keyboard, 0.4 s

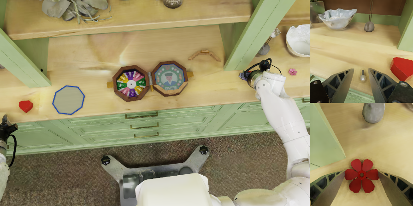R 448 1026 501, 17 82 54, 95 0 -30, 61. L -649 998 293, -33 47 82, 92 0 38, 26. Camera 1233, 0 94 34, 100 0 0

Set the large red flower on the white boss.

R> r13 s1 x7
